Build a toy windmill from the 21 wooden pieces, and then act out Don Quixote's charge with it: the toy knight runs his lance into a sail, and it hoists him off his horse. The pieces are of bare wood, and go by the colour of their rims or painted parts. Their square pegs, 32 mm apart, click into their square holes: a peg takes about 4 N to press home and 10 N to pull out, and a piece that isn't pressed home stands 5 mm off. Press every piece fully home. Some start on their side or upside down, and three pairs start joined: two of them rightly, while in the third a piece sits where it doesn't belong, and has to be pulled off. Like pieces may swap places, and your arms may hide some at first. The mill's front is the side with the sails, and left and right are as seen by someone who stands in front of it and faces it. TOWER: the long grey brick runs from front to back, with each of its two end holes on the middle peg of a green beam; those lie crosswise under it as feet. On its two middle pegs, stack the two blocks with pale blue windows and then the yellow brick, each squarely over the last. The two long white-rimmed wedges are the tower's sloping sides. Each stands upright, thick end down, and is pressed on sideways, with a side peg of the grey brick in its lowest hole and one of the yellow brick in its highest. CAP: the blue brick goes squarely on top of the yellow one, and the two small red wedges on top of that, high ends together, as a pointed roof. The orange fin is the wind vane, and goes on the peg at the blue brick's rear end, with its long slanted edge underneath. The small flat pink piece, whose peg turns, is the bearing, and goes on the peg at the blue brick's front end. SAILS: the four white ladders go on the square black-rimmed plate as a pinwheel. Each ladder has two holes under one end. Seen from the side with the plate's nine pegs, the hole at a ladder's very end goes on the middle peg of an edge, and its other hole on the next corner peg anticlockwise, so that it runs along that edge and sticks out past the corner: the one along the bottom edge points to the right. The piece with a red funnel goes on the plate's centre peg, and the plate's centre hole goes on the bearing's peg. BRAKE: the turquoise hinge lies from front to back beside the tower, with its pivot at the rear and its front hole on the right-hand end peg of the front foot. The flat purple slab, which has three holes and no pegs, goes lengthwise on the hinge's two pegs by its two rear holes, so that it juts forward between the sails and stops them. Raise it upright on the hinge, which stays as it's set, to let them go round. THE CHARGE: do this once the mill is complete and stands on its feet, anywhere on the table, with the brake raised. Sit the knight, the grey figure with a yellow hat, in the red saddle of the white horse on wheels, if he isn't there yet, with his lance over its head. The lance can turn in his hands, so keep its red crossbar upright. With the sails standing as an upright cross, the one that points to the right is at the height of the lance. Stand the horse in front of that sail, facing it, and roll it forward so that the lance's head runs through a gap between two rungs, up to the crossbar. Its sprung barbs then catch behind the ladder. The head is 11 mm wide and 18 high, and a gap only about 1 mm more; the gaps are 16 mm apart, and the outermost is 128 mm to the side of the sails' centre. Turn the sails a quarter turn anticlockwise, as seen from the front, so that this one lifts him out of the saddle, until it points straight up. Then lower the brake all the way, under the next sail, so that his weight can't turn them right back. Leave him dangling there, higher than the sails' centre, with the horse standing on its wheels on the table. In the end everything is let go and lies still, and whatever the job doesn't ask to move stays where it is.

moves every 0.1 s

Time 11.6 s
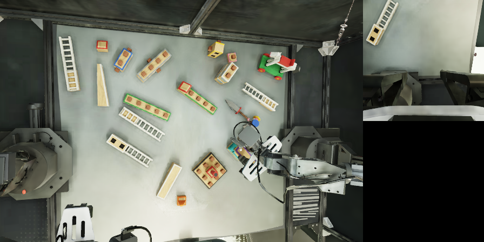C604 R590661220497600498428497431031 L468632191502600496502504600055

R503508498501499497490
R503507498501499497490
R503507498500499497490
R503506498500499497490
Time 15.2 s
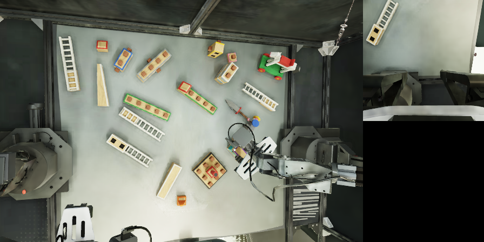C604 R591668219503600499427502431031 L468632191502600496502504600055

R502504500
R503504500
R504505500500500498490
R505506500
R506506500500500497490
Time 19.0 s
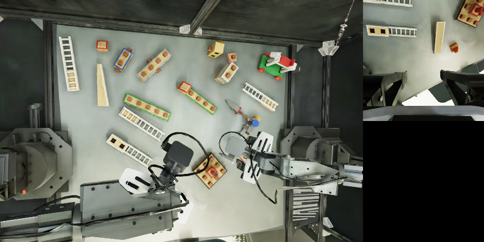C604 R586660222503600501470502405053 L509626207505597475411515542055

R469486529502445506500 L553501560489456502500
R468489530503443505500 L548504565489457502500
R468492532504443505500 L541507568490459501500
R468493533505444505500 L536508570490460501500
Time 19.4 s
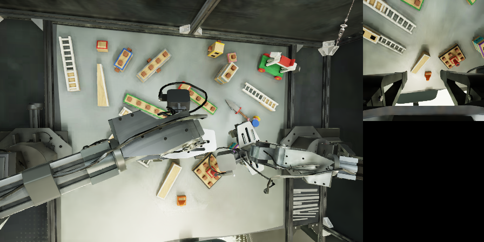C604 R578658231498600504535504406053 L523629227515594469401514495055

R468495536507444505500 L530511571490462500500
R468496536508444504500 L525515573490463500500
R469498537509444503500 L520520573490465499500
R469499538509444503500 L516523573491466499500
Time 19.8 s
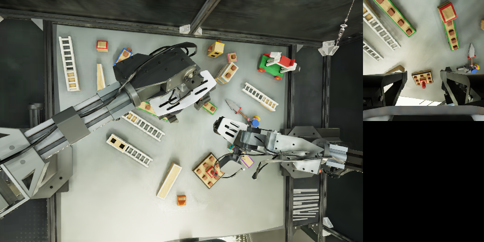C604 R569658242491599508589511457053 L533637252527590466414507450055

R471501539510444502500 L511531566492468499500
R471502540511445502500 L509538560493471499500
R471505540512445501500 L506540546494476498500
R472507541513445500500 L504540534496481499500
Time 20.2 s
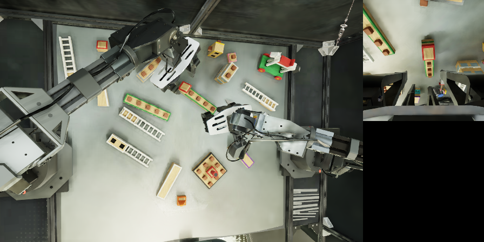C604 R558662256483598511591511540053 L536654275539587470439500421055

R475507538512451500500 L503530519498488499500
R479507535512457499500 L501523508498493500500
R484504527509470500500 L500509502499496499500
R488501520506479501500
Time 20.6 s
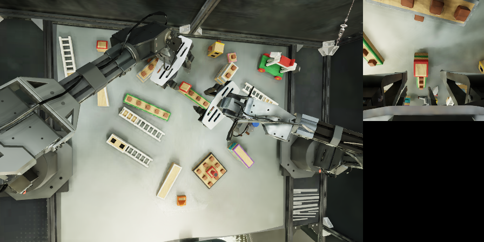C604 R553666265480597514559501581053 L537663279541587472446499416055

R492497513503490501500 L500495499
R495496509502497501500 L500493500
R497493506 L499493500
R497493505 L499494500
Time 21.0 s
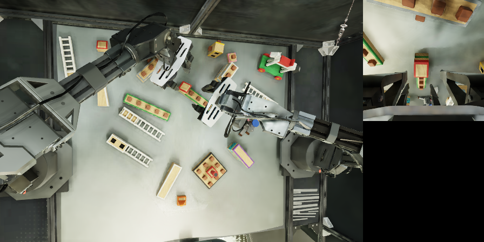C604 R552667267479597514554499584053 L537663279541587472446498416055

R498493505 L500493501
R497493505 L500494501
R498494503 L500495501
R499495503 L501496500
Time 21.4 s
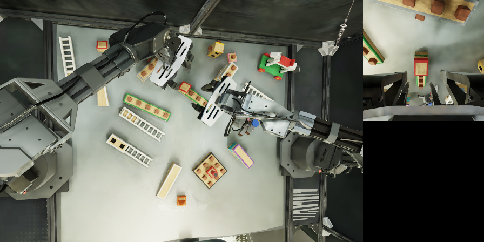C604 R551666268478597515554500584053 L537662279542587472446499416055

R499495502
R499497501
R499496501
R500497501
R500498500
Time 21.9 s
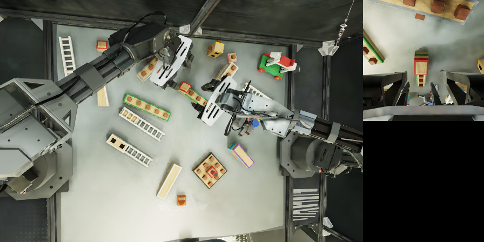C604 R551666268478596515555500584053 L537661279542586472446499416055

R500498500
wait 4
R500503500 L501502499
R499505501 L502504498
R498509502 L505508495
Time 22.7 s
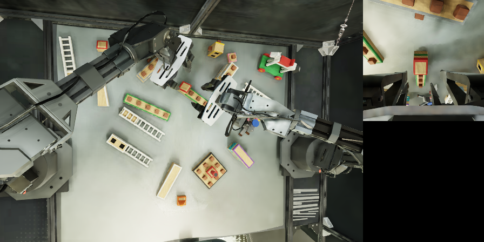C604 R550665268477596515555500584053 L537661279542586473447500415055

R498516501 L506513492
R498522502 L508517489
R498526502 L510522487498502501500
R498525502 L510524488498502502500
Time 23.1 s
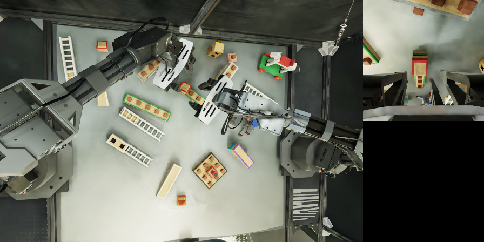C604 R549669269476596515555500584053 L539664278543586473447500415055

R498525502 L508523489
R499521501 L508519492
R499518502 L507516493
R499515501 L505514494
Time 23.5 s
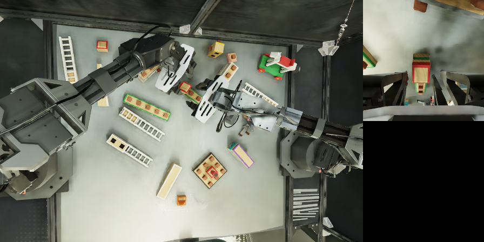C604 R548675270477596515555500584053 L541669276542586472447499415055

R500512501 L505510495
R500509500 L504509495
R500508500 L503507495
R501508500 L503507496
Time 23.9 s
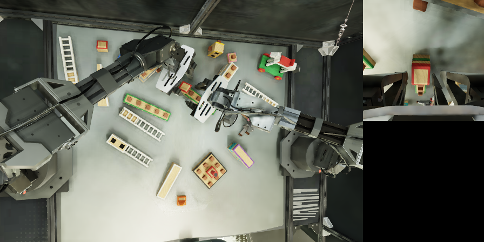C604 R548676270477596515555500584053 L542670275542586472447499415055

R501508499 L503505496
R501507500 L502506496
R500505500 L502504496
R501503500 L502502499
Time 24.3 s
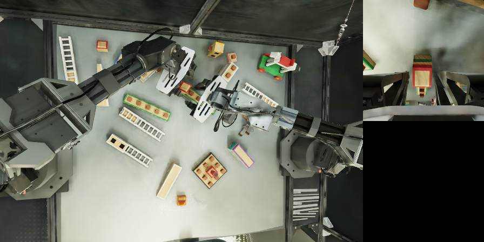C604 R548677270478596515555500584053 L542672274541587472446498416055

hold
hold
hold
hold
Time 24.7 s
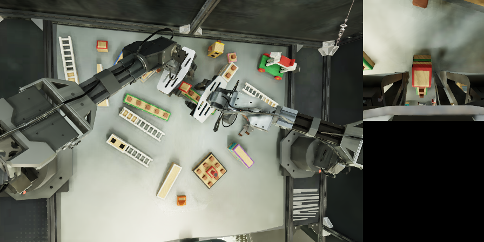C604 R548677270478596515555500584053 L542672274541587472446498416055

R500501500500500500460 L499500500500500500460
R500501500500500500460 L500500500500500500460
R501501500500500500460 L500500500500500500460
R500501498500500500469 L500500501500499500470
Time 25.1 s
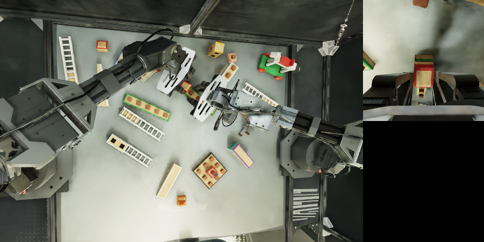C604 R549677271478596515555500584032 L542672274541587472446498416031

R500501498500500500469 L500500501500499500470
R500501498500500500469 L500500501500500500470
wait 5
R500502499
R500503499
R500506499 L500499500
R500509499
R501512498 L500497500
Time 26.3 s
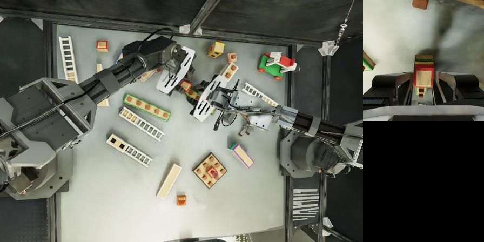C604 R548677271477596516555500583032 L542672275541587471446498416031

R501515498 L501495499
R501516498 L501492500
R502516497 L502489498
R503516496 L503485498
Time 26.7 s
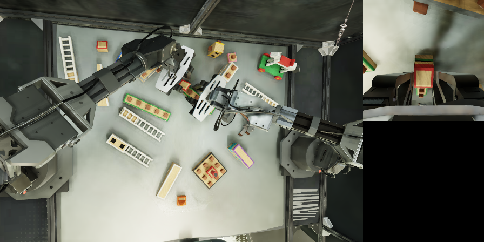C604 R547677271475595517555500583032 L541672275540587471446497416031

R504516496498500497490 L504482497
R505516495498500497490 L505480497
R506516495498500497490 L506478497
R506516496498499496490 L507477497501500497490
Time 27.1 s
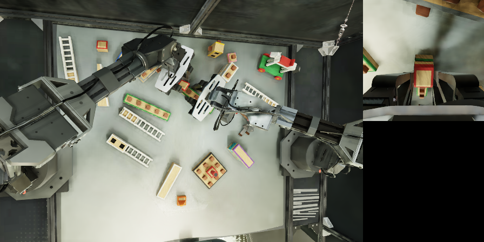C604 R546677272473595517555501583032 L540672275538588471446495416031

R507516496498499496490 L508476498501500496490
R507515496498499496490 L508476498501500496490
R507516495498500496490 L508476497502500495490
R507516495498500496490 L509477498502500495490
R507515495498500496490 L508477498501500495490
R508516496498500496490 L509476497501500495490
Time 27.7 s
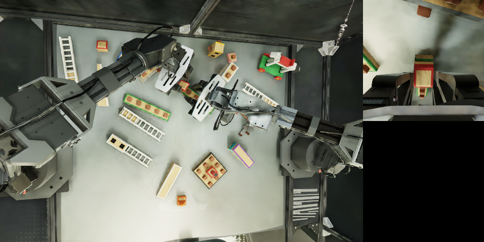C604 R546677271473595517555501583031 L540671275538588470446495416031

R508516496498500496490 L508478498502500496490
R507515496498500496490 L508483497502500497490
R507515496498500496490 L500503497
R507515496498500496490 L496509501
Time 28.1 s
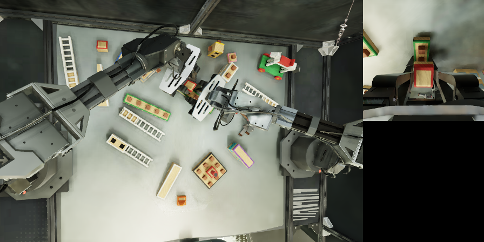C604 R546677271473595517555501583031 L544663274543586472446500416031

R508516496498500496490 L495508502
R507515496498500496490 L495508502
R507515496498500496490 L496507501
R507515496498500496490 L497507501
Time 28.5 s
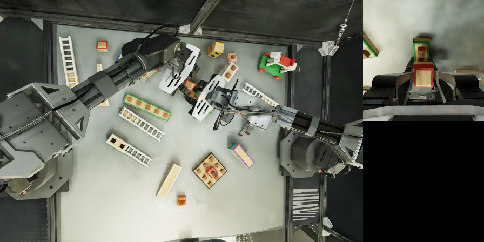C604 R546677271473595517555501583031 L543664274542586472445500416031

R507515496498500496490 L497506500
R507515496498500496490 L498504500
R507515496498500496490 L498502500
R508516496498500496490 L499502501
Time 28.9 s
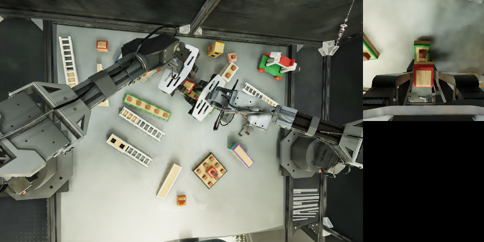C604 R546677271473595517555501583031 L543665274541587472446499416031

R508516496498500496490
R508516496498500496490
R507515496498500496490
R507515495498500496490
R507514495498500496490 L498496501500503500490
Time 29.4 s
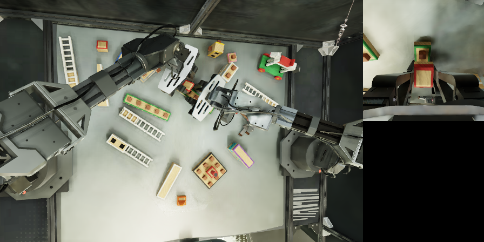C604 R546677271473595517555501583031 L542665274541587472446498416031

R507512496498500496490 L497493502501506500490
R507509496498500496490 L488488508505517500490
R507505496498500496490 L480483514509527500490
R508503496498500496490 L463481523511542502490
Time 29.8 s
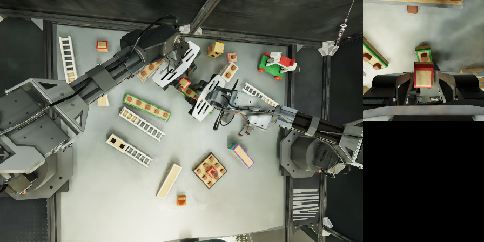C604 R546677271474595516555501583031 L537662276533589468427503432031

R508501496498500496490 L450481530511552503490
R506499496499500497490 L437484536508557504490
R505498496499499497490 L431486538505558505490
R504498497 L429490537499555505490
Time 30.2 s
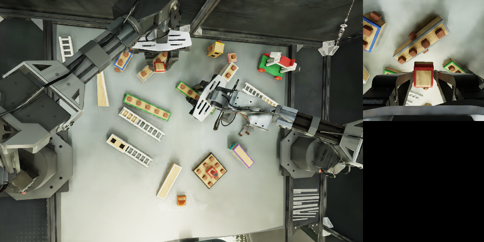C604 R548677271476596516555500583031 L514658288504593463400503497031

R503498497 L430493535495552506490
R502499497 L442500528492540506490
R502499497 L455504521492530505490
R501498498 L473508512494518503490
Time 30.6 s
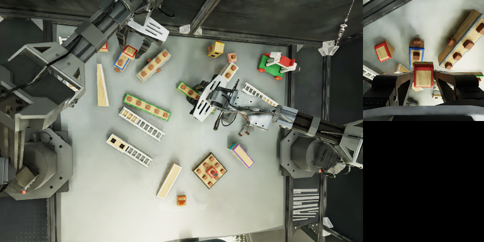C604 R548677271477596515555500584031 L494659297480588458410500543031

R501498498 L486510506496510502490
R500498498 L495508502498505501490
L498505501
L501502501
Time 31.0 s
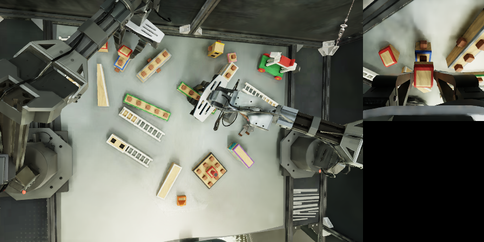C604 R549677271478596515555500584031 L491663297476587456412500547031

hold
R499499499
hold
hold
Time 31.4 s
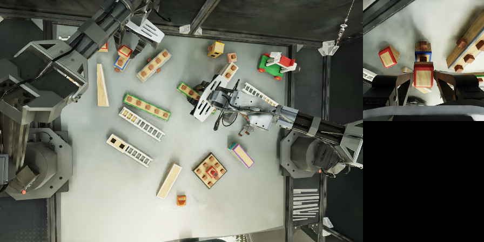C604 R549677271478596515555500584031 L491663297476587456412500548031

hold
L501498500
hold
L500500500
L501500500
L500502500
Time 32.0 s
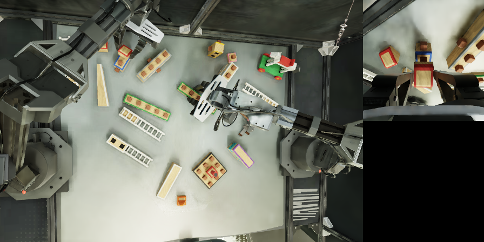C604 R549677270478596515555500584031 L491663298476587457413500548031

L500504500501500500490
L500504500
L499505499
L500502499
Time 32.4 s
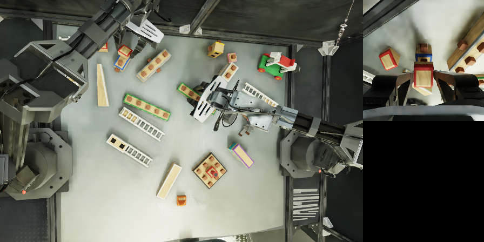C604 R549677270478596515555500584031 L491664298476587458413500549031

R500499502
R500499502
hold
hold
hold
R499499501
R499499501
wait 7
L499501500
L499502500
L500503500
L500504500
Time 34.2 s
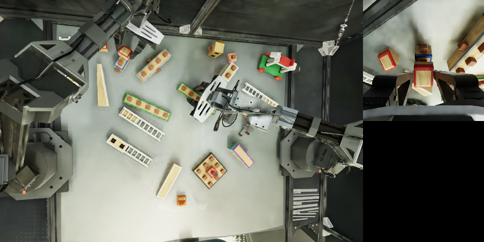C604 R549677270478596515555500584031 L491665297476587458413500549031

L497503501
L497503501499500501490
L499502500
L502502498
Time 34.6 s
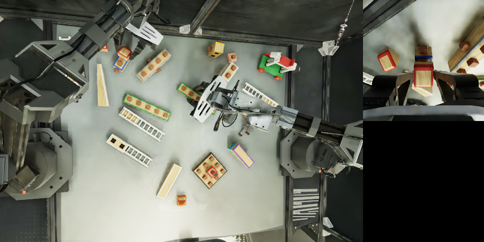C604 R549677270478596515555500584031 L491666297475587457413499549031

L504501498
L502502500
L500502502
L499502502
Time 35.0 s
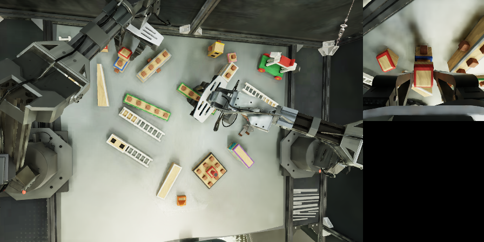C604 R549677270478596515555500584031 L491666297475587457413499549031

L498500501500500501490
L499501501
L500501502
L500503502
L500505501
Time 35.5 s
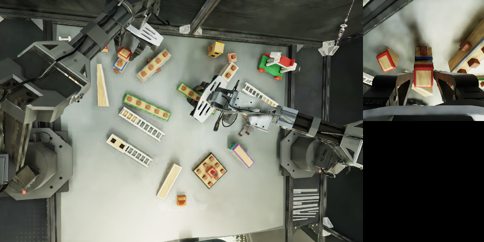C604 R549677270478596515555500584031 L491666297474586457413499549031

L500505502
L500507501
L499508501
L499509501
L499510501
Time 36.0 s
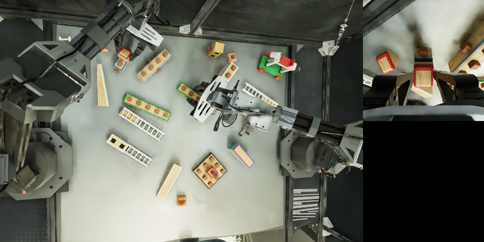C604 R549677270478596515555500584031 L491667297475587457413499549031

L499511500499499501490
L498510500
L500500500500500500490
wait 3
L500501500500500500520
L500501500500500500520
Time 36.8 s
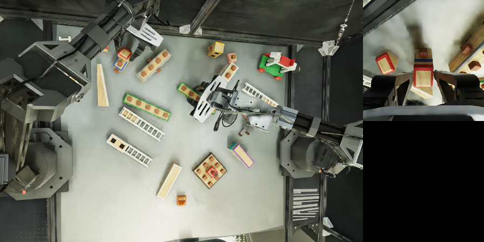C604 R548677270478596515555500584031 L491668297475587457413499549039

L500501500500500500517
hold
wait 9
R500499500 L501498501
R500497500 L501496502
